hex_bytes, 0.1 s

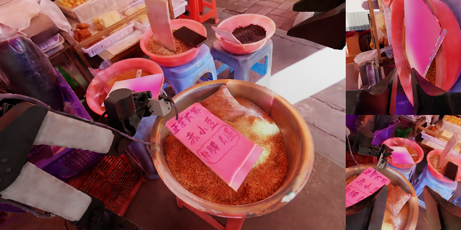R 181 201 333, -92 -3 39, 39 -19 90, 56. L -233 462 463, 7 30 95, 6 95 -31, 21. Camera 1057, -16 78 60, 98 20 0

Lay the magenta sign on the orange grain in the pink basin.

8008008008008008005997FB804803800800800BF3
